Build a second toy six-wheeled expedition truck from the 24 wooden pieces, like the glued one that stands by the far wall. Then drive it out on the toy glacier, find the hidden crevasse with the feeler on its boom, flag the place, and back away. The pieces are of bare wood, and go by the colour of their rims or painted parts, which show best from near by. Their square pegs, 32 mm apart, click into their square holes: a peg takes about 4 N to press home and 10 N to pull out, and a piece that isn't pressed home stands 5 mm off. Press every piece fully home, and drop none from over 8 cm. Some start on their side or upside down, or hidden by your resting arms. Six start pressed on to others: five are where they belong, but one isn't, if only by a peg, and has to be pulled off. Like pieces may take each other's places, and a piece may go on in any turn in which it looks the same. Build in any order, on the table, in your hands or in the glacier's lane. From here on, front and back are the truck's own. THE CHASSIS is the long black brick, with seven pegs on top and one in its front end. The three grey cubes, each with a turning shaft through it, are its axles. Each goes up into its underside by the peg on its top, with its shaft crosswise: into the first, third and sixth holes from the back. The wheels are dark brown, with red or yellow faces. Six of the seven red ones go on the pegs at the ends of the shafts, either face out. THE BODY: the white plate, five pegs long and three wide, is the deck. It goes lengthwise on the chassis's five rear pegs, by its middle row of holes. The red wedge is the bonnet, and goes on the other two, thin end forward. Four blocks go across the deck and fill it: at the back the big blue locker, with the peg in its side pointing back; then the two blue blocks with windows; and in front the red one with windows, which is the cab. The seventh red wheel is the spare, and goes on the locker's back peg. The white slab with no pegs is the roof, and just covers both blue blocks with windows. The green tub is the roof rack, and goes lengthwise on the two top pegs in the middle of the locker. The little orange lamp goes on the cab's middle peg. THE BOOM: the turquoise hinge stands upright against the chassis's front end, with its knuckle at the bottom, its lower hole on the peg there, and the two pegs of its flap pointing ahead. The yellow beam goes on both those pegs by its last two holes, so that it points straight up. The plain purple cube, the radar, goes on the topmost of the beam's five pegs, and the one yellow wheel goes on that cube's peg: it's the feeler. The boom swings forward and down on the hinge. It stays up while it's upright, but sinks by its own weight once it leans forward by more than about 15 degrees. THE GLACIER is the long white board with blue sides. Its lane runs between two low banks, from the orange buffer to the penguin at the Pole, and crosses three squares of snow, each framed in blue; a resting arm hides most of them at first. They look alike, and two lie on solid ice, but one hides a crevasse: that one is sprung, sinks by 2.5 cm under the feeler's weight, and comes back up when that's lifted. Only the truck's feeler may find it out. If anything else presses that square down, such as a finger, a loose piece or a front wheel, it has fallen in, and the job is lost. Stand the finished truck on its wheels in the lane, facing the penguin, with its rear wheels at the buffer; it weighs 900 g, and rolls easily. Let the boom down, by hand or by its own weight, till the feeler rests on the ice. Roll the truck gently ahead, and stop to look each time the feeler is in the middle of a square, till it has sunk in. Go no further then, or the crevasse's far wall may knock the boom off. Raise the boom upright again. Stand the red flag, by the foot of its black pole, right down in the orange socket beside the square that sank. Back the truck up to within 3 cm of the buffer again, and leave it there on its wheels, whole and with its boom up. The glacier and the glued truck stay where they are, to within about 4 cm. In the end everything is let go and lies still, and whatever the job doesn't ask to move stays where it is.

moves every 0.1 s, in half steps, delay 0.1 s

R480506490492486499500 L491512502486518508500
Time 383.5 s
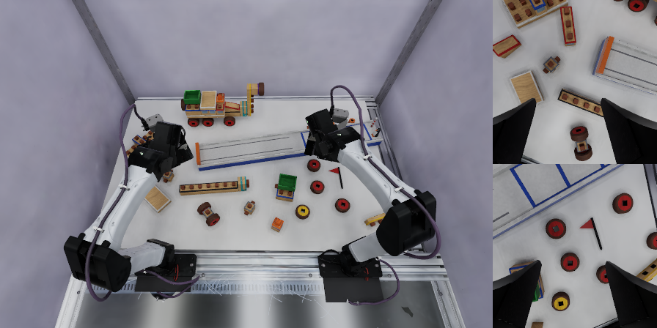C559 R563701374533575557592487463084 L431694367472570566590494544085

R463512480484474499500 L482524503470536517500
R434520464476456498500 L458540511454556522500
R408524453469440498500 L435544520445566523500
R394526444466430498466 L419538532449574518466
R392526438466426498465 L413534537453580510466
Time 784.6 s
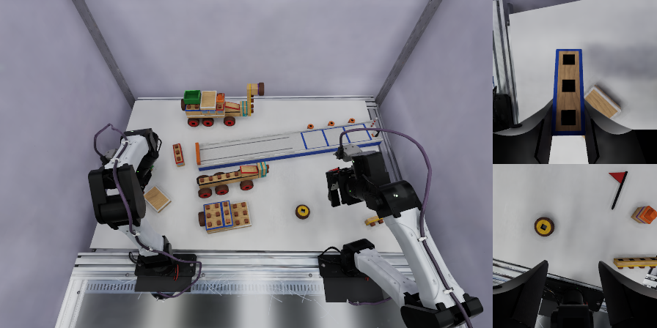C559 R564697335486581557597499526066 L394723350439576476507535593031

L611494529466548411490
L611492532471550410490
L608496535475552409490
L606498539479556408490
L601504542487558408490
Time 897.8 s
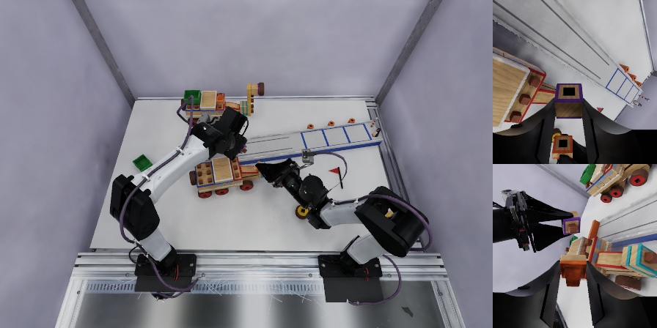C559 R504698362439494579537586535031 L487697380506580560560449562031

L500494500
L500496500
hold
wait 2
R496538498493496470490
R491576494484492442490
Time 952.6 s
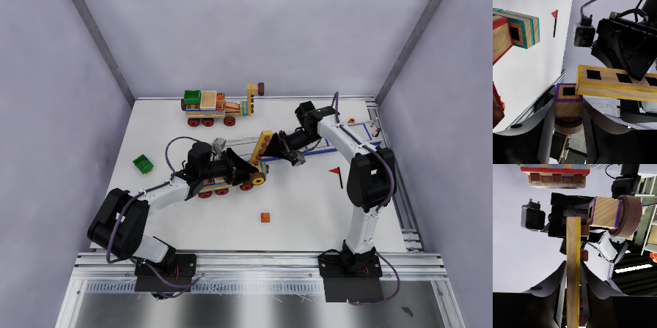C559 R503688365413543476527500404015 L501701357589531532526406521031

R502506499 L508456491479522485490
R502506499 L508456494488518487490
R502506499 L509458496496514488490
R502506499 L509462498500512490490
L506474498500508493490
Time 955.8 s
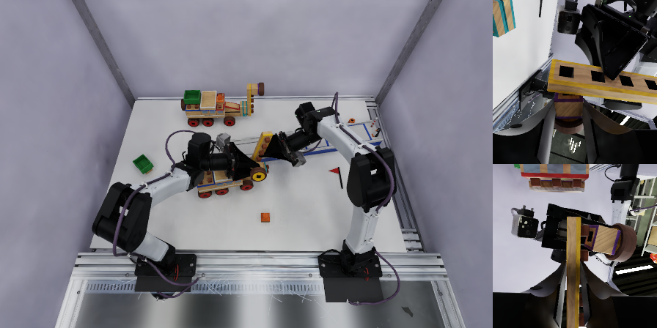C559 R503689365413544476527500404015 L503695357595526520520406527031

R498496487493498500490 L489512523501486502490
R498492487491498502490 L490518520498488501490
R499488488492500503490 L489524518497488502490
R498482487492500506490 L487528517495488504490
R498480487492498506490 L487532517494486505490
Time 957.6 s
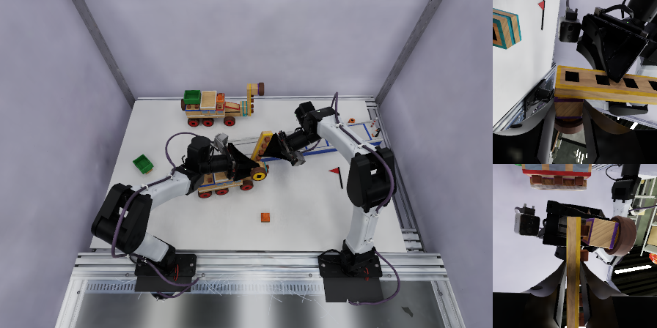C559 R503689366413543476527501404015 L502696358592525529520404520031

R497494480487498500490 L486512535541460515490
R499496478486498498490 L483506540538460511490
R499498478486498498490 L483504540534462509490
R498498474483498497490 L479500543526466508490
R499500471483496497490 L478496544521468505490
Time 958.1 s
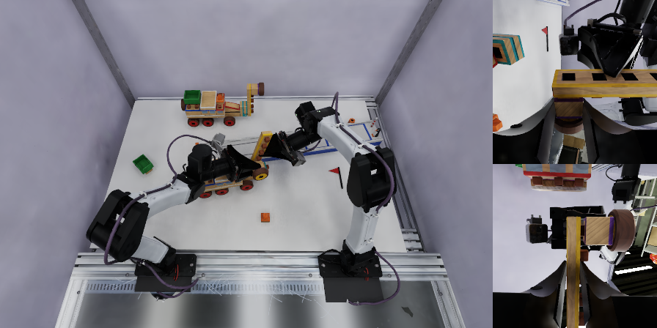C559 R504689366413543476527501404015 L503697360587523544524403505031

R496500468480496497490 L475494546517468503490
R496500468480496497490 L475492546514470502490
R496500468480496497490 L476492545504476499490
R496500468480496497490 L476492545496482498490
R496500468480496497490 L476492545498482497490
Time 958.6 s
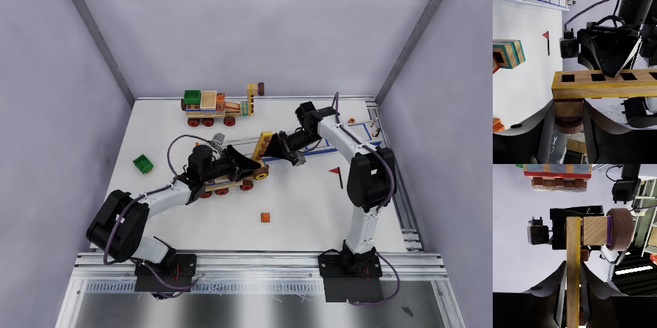C559 R504689366413543476527501404015 L503697360586523545524403503031

R497500470482496496490 L478492544498482497490
R499500471482498496490 L481492544502480499490
R499500476482498496490 L482492546504478499490
R499500476483498497490 L480492547506478501490
R499500476483498497490 L480492547506478501490
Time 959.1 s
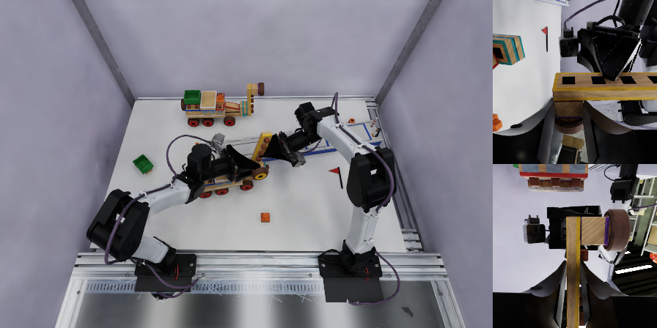C559 R503689365413543475527500404015 L503697360587523543523403506031

R499500476485498496490 L480492547506478501490
R498500477485498496490 L480492547506478501490
R498500484488498497490 L485494536506482501490
R499500488490498497490 L487496527504486502490
R498500494492500499490 L490496520503488500490
R498500497494500499490 L492498516503490500490
R498500501 L493498510503490500490
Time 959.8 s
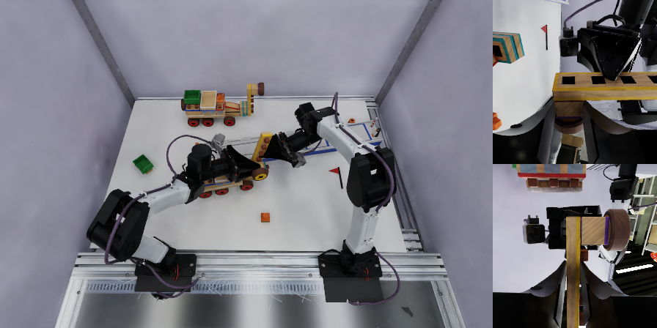C559 R503689365414543475527498404015 L503697359588523542523403507031

R498500504497500500490 L496498505503492500490
R498500507500500500490 L497500500501494502490
R497500510 L499500496501498502490
R496500511 L500500493
R497500512 L500500493
R497500512 L499500496
R497500512 L498502497
R497500512 L496502498
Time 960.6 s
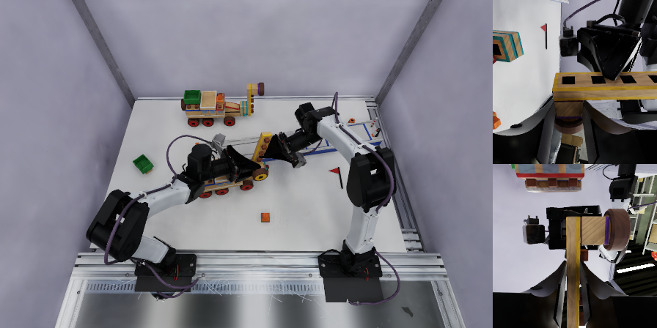C559 R504689364414544474527497404015 L503697359588523542523403507031

R497500512 L496502498
R497502512 L497502500
R498504511 L499506498
R500504510 L499506498
R502502509 L500504497
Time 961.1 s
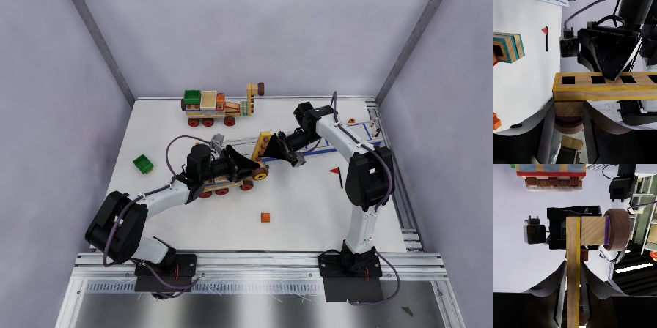C559 R503689365414543473528498404015 L502697359587524544523403507031

R502500509 L500500497
R503498508 L502500496
R502498506
R502498506
R502498506
R502500506
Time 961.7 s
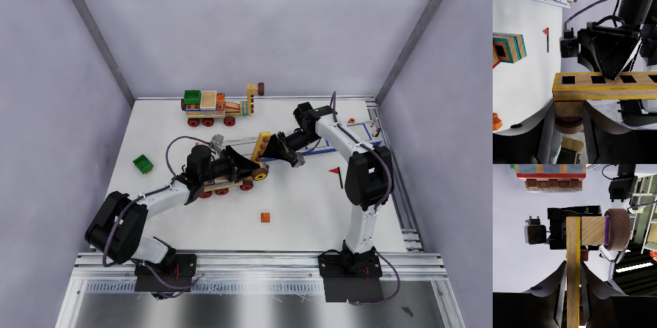C559 R503689365414543473528497404015 L502697359586524544523403507031

R502500506
R502498506
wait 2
R500500500 L499500498
R500502497500500500490
L500500493497502500490
L502500486496504498490
L503500480495506496490
L503500480495506496490
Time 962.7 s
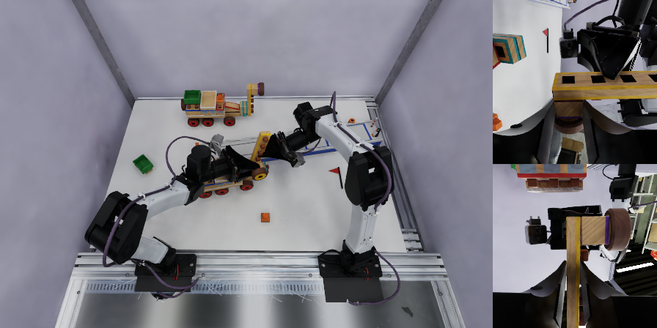C559 R503689365414543473528497404015 L502697359586524545523403507031

L504500482495506496490
L505500484493508498490
L505500484493508498490
L505500484493508498490
L505500484493508498490
L505500484493506498490
L504500485493506498490
L505498486495506496490
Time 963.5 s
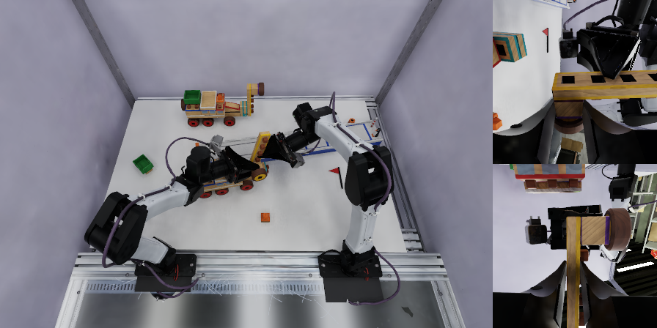C559 R502690365414543473528496404015 L502698359586524545523403508031

L503496488496506498490
R501496502 L504496489498506497490
R501496502 L504496489499506498490
R501496502 L503496490499506498490
R502496503 L503496490
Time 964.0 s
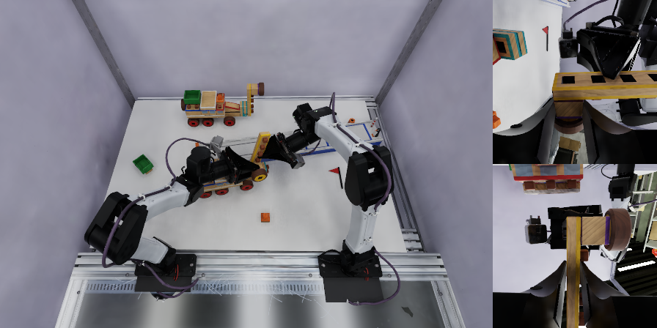C559 R502690364414543472528495404015 L502698359587524544522403509031

R502498503 L503498490
R501498504 L504498492
R501498494499498498490 L496496508503496500490
R499498486493498498490 L488496524503488500490
R499498478488496497490 L482494536506482501490
R500498473485496496490 L477494547507476502490
R500498470482496496490 L473494555510472503490
R500498470485496496490 L473494555510472503490
R499498468482496496490 L471494559510470503490
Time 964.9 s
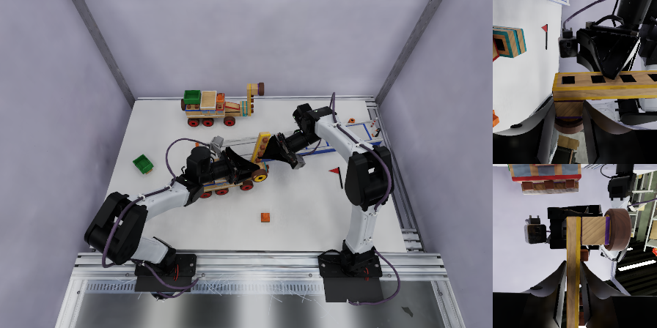C559 R503690364414543472528494404016 L502698358587524543521403510031

R498498464482496496490 L469492563511466504490
R499498461479496495490 L467492569511464504490
R500498460476496495490 L463492575512460503490
R500498460475496493490 L461492581514458505490
R500498460474496495490 L460492584514456505490
R499500458474496495490 L460492584514456505490
R500500460474496495490 L460492584514456505490
R500498460474496495490 L460492584514456505490
R500498460474496495490 L460492584514456505490
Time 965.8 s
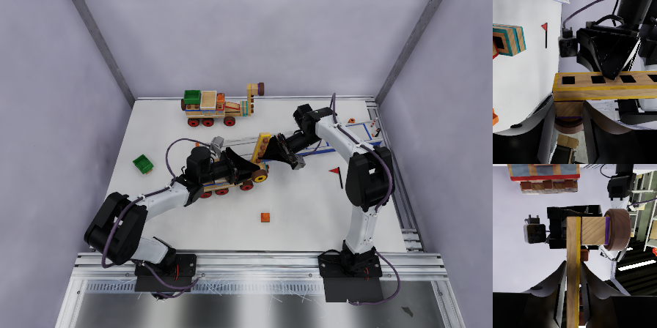C559 R503690363414543472528494404015 L502698358587524543521403510031

R500498460474496495490 L462492583514456505490
R500498460474496495490 L461492581514458505490
R500498460475496493490 L462492580514458505490
R500498460474496495490 L462492580514458505490
R499500481485498496490 L471494561511466504490
R498500497493498498490 L477494547508474504490
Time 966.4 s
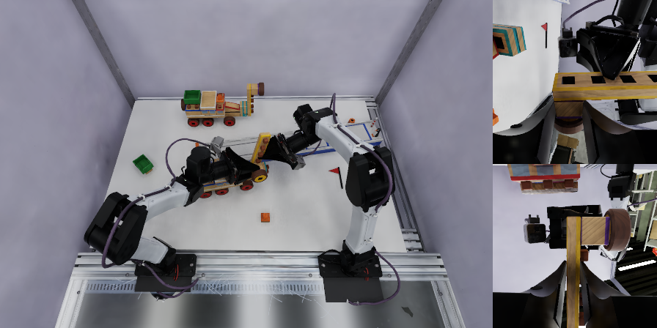C559 R503690363414542472528494404015 L502698358587524543521403510031

R497502510499500498490 L482496536507478502490
R499502508 L482496536507478502490
R499502508 L486496525506482501490
R498502507 L489498518504486502490
R498502507 L492498513504488502490
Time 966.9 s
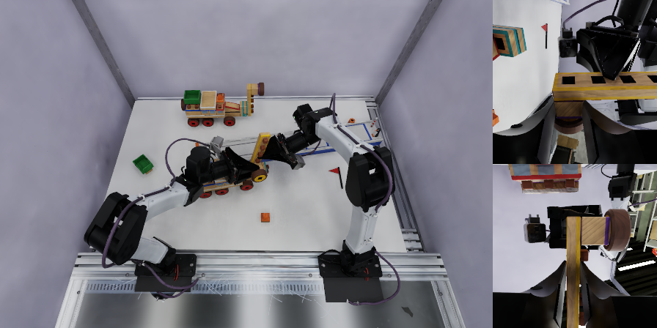C559 R503690364414542473528495404015 L502698358587524543521403511031

R498502507 L495498506503490500490
R499502506 L497500502501494502490
R499502506 L499500496501496502490
R499504506 L502502493500498500490
R499506506 L502506493
R499508506 L502506493
R500506503 L502506493
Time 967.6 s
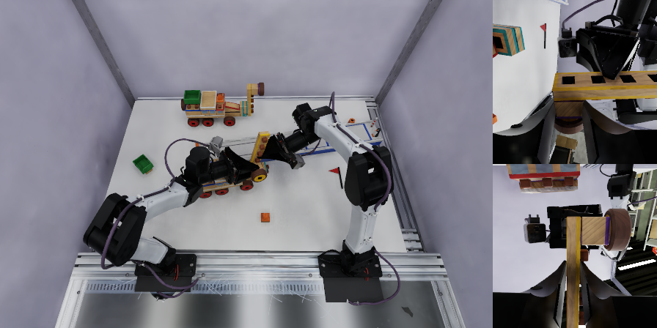C559 R502689364414543471529493404015 L502697358587523543520403511031

R500504503 L504504495
R501502504 L504504495
R500502503 L504502495
R501502504 L502502496
R501502504
R502502503
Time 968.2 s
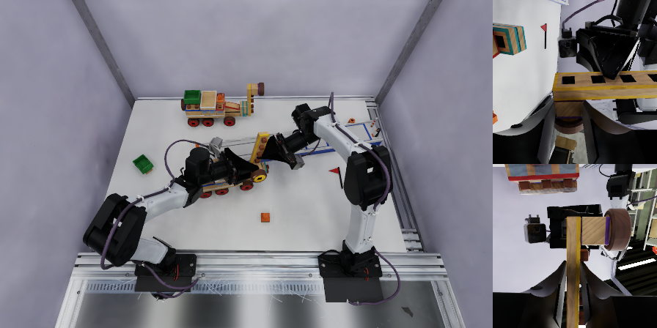C559 R502690363414543471529492405015 L501697358587523544520403512031

R502502503
R502502503
R502502503
hold
hold
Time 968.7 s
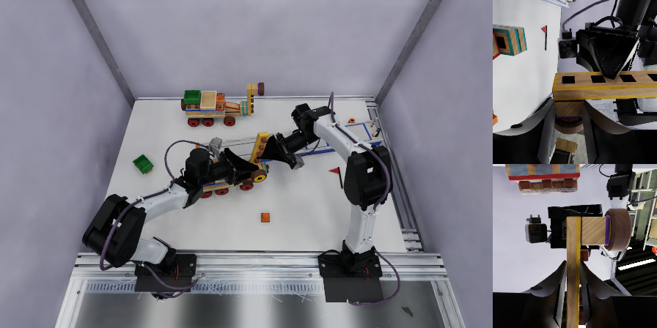C559 R502690364414542471529493405015 L501697358586523545520403511031

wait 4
R502502499
L499500498
L501500494497504500490
L502500486494508499490
L504498482492510499490
L504498482492510499490
L504498482492510499490
L504498482492510499490
L504498482493510498490
L504498482493510498490
L504498482493510498490
L504498482493510498490
L504496482493510498490
L505496484493510498490
L504496482493510498490
R501498492497498500490 L496496501497500500490
R500498483492498499490 L487496517500490500490
R501498477488496497490 L481496531501484502490
R501498472485496496490 L478496541503478500490
R501498467482496496490 L476496548504476502490
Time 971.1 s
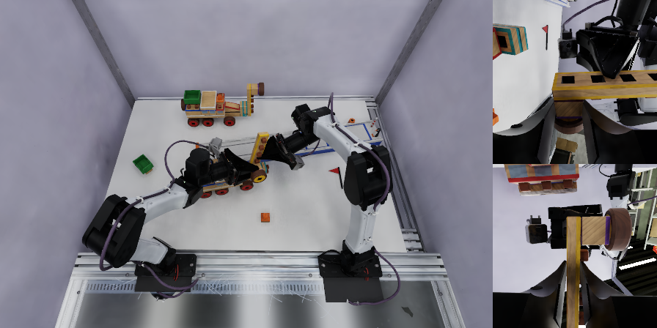C559 R502690363414542470529492405015 L501698357586524545521403512031

R499498468482496496490 L476496545504476502490
R499498466481496494490 L474494552504472502490
R500498463479496495490 L472494556507470502490
R500496460478496494490 L469494563507468502490
R501496457475494493490 L466496568508464504490
R501496454475494493490 L464494572508462504490
R500496453472494493490 L463494577508458504490
R500496453472494493490 L463494577508458504490
R500496453472494493490 L462494576508460504490
R500496453472494493490 L462494576510460503490
R500496453472494493490 L462494576508460504490
R501496454472494493490 L462494576508460504490
R502496456472496493490 L462494576508460504490
R504496455472496493490 L462494576508460504490
R504496455472496493490 L462494576508460504490
R499498476484498495490 L470494560507466502490
R500498493492498499490 L476494548507472502490
R496500505497500500490 L480496537506478501490
R496500508500498500490 L481496534504478502490
R495500506 L485496526504484502490
R496500505 L487498517503488500490
R497502502 L492498509503492500490
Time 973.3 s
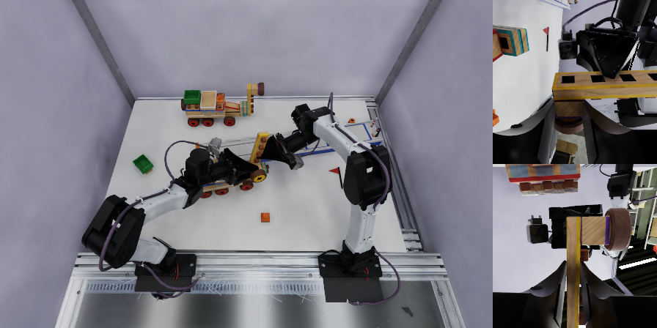C559 R502690364414542471529492405015 L501698358585524546521403512031

R497500502 L494498505500494500490
R498500504 L496500501500494500490
R498502504 L497500500500496500490
R498502504 L499500496499500498490
R500502503 L499502496
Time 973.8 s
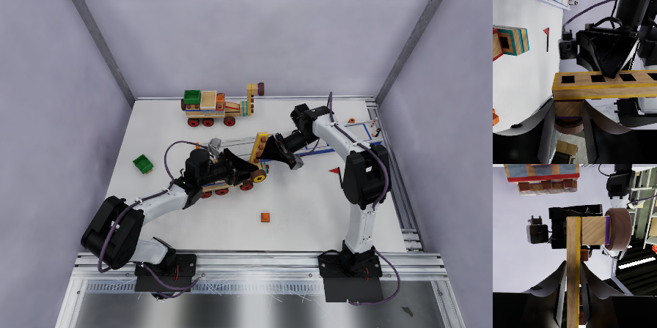C559 R501690364414542470530491405015 L501698358585524547521403512031

L499500496
R498502504 L499500496
L499500496
L499500496
L499500496
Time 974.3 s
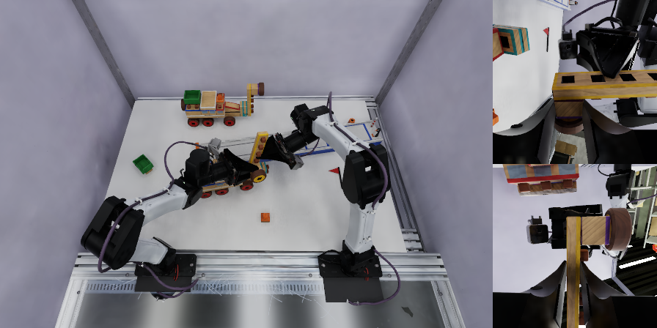C559 R501690364415542469530490405015 L501698358585525547521403513031

L499500496
L499500496
L499500496
L499500496
R500500500 L499500498
R502500499 L500500500500500500490
R502500499500500500515
R502500499500500500515
R502500499500500500514
hold
R496498495 L498500504
R496498495 L498500504
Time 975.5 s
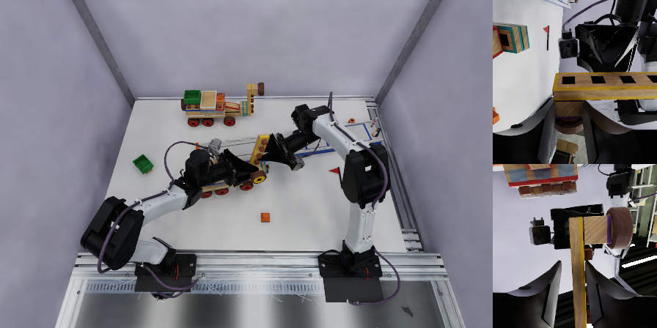C559 R502690364415542469529488405029 L501698357585524546522403512031

R496498495 L498500504
R511498502 L498500504
R526498505 L498500504
R546496511 L498500504
R561496515 L498500504
R557496523525496507500 L498488497520510503490
R550498528548494514500 L499476488540522507490
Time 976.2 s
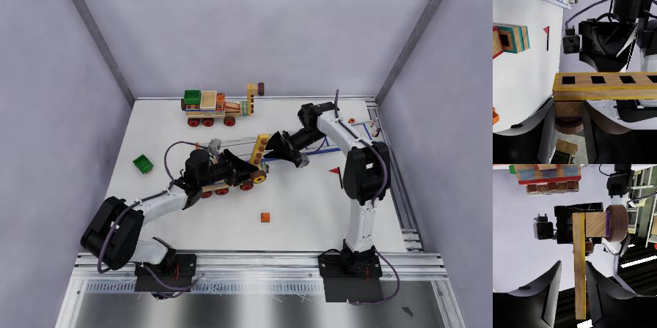C559 R508690367414542471528491404029 L501698357585524546522403512031

R535492524580490520500 L494458485568534512490
R528486524602490527500 L489438488591540512490
R522478516617490530500 L486426498607540510490
R520460507627488533500 L490416503619540509490
R515442496633486536500 L492414506626538506490
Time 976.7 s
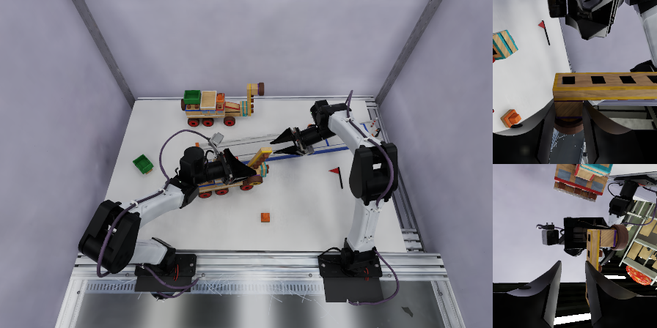C559 R515692373410542486529533410029 L499694353592516535527407474031

R510436493636484536500 L491418504629534506490
R507440480634482533500 L492424506632530504490
R507442475634482530500 L493428508632528504490
R503442468636480529500 L497432510636526502490
R502442459635478527500 L500436513634522500490
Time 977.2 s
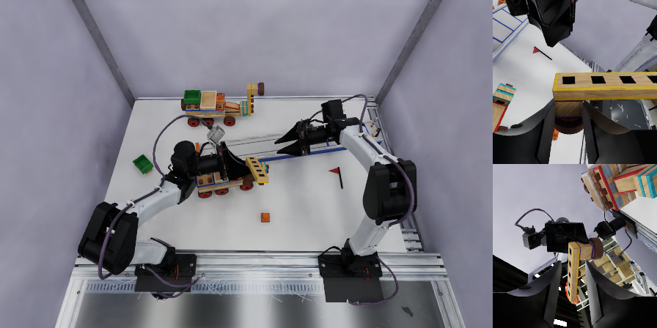C559 R517685370405530505524586455029 L498685352598500520517447417031

R500444450636478526500 L502442513635520497490
R499446441635478524500 L506450515634516496490
R496452431633478521500 L509458516631514495490
R494454425633480518500 L512462516628512492490
R489464421625482517500 L517468513619510489490
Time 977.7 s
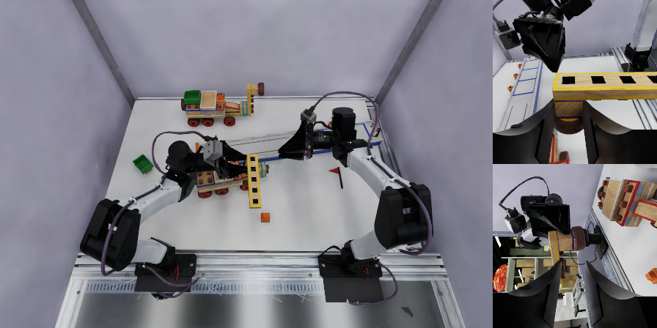C559 R518679361401512510514597521029 L498678350599490501503518402031

R480474415616482516500 L520472510610508488490
R472488421588484512500 L520484510582506489490
R466500431562486509500 L522494509557504493490
R475500456540492507500 L517498513534502495490
R486500478526498505500 L512500516518498497490
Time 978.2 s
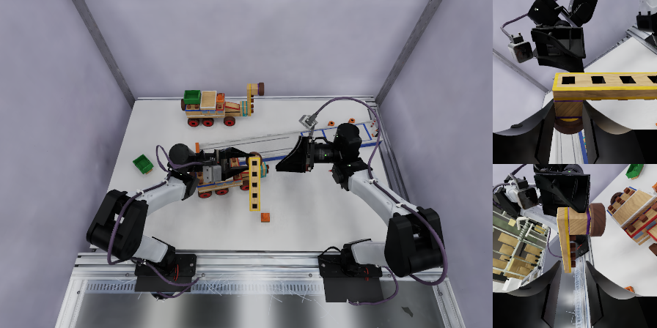C559 R514676346400502502503577564029 L500676350598487487499566425031

R495498494521504505500 L507498517508496497490
R498496497517504503500 L507498517
R496498495514504502500 L509500518
R498498497514504502500 L507504520
R498500497511504502500 L507504520496496501490
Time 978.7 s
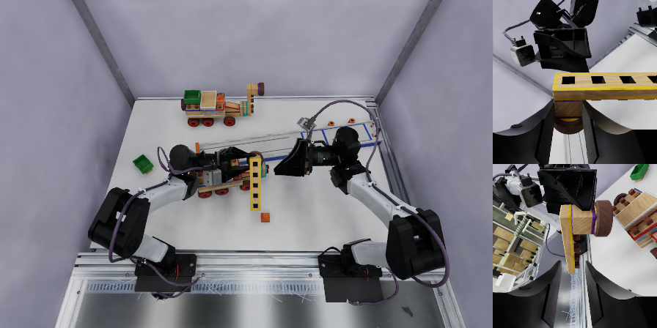C559 R514677345400501501501573569029 L501676350598487485499571430031

R496500498508502501500 L505498516
L504496512
L500498507
L501502504
L500504503
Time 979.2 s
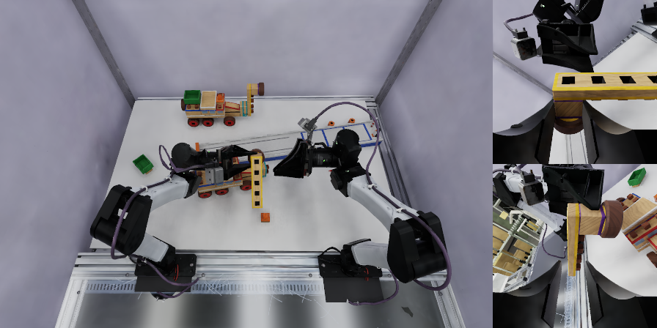C559 R513676344400500502501569572029 L501676352598487487500571429031

hold
hold
hold
hold
R485506494497496500500
R469510485497492500500
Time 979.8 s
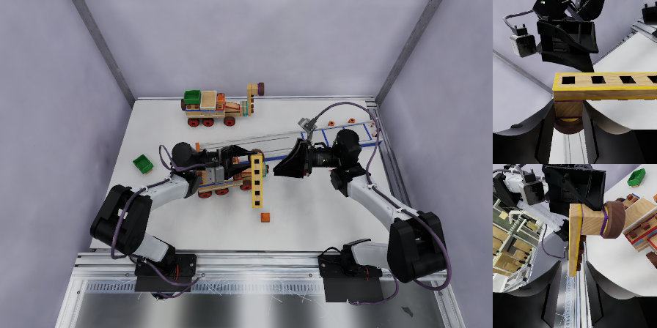C559 R513676344400500502501569572029 L502677352598487488500570428031

R456512485496492501500
R457516492
R463514500
R471510504
R476506505
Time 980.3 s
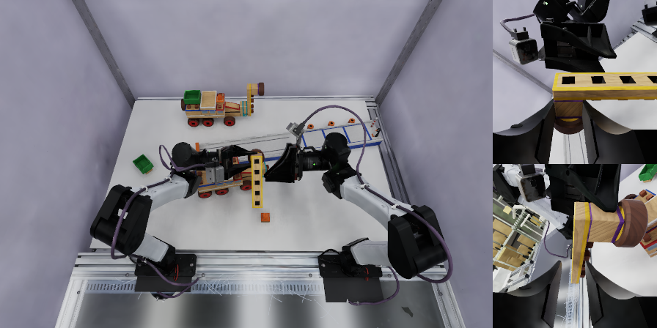C559 R506678341400500497497569572029 L502677352598487488500570428031

R482506506
R485508506
R484508505
R481508504
R481508504
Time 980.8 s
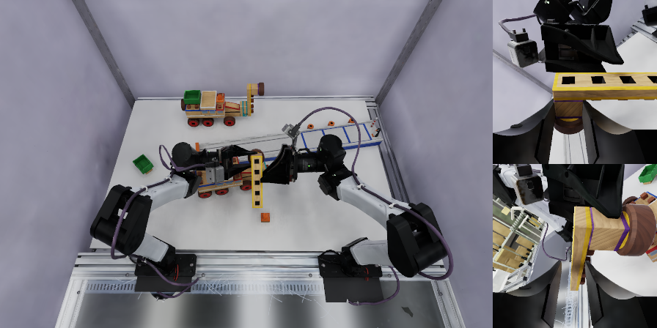C559 R502679340400500498498569572029 L502677352598487488500570428031

R486506505
R491506504
R492506503496500501495
R494506502496500501495
R496506501
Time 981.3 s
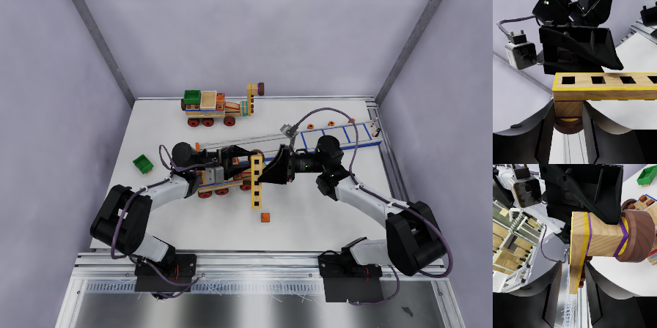C559 R501679341400499499499568573027 L501677352598487487499570428031

R497504500
hold
hold
R500504497499498498475
R502504499499498498475
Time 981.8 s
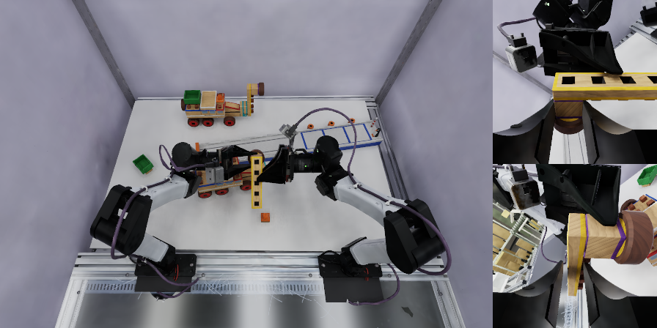C559 R500679341400499499499569572020 L501677352598487487499570428031

R502502499499498498484
R500502497499498498485
R500502497499498498485
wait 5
L501500502500498500514
L500498503500498500510
L500498503500498500510
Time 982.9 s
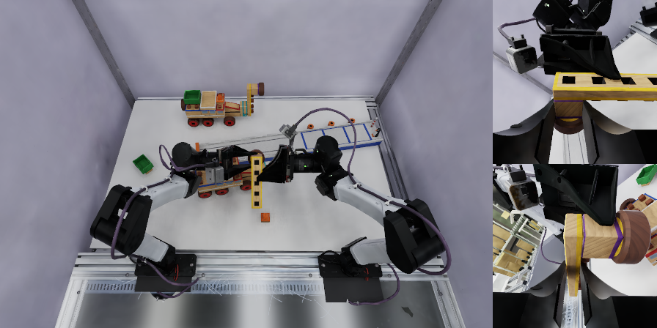C559 R500680341400499499499571571015 L502677352598487487500570428036

R500494500
R501494502
R500492500
R500492500 L484496495
R500492500 L467496492
R498492501 L445494486
R500494503 L428492484
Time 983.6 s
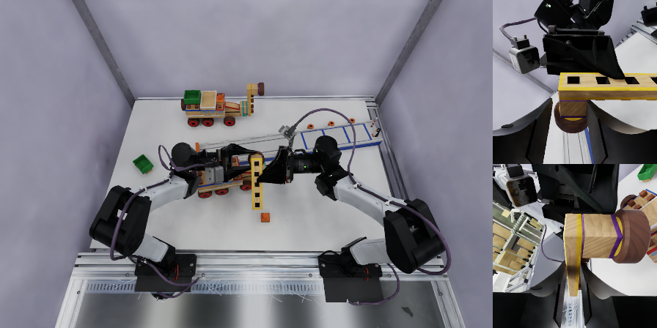C559 R500681341400500499499571571016 L500677352598487488500569428042

R514490489500498500490 L442494486
R529486476496496498490 L466496485503508500500
R550472463 L491512474498514504500
R568460454 L498524477493514508500
R567464460505506504490 L496544488465514513500
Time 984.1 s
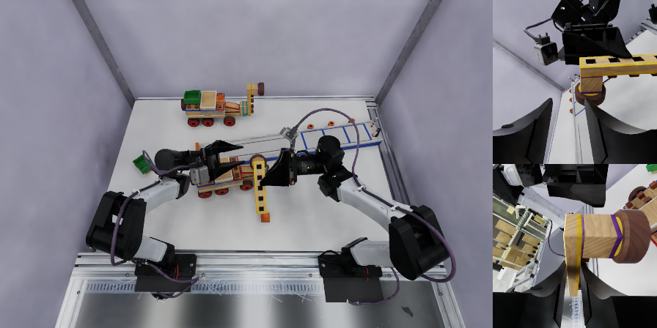C559 R504678336400501495497572569015 L492671352598483491506573432041

R555478470505508504490 L492558496439514518500
R531498485500506500490 L486564515410506517500
R516508501496506498490 L482566533392500515500
R509512508496506498490 L484558549380490512500
R506510511497508500490 L486546562373482507500
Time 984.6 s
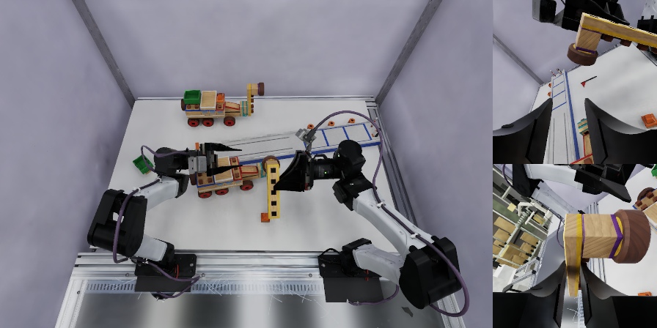C559 R511672330400499495496570572015 L490676353599486494501548412041

R506508511500508500490 L491528572372472502538
R504508512500508500490 L493518578376464500538
R504506512501508502490 L497518577377458499528
R502504509503506500490 L496518572382454498500
R502500506 L496522565387448502500
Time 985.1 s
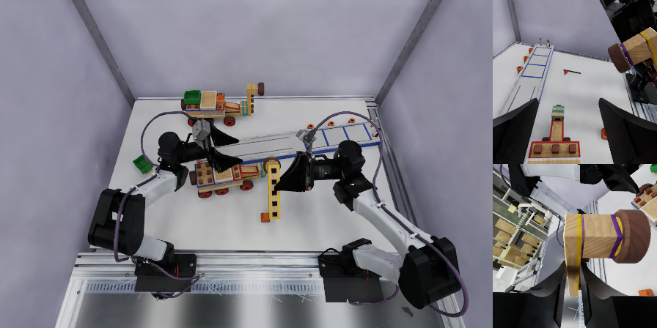C559 R512674331400500496497571570016 L489680366598492520519481404079

R499494506 L497530557390444507500
R501494504 L497542542395440513500
R500494503 L494550529399438518500
R500496503 L483564510406434527500
R500496500 L473570497412432535500
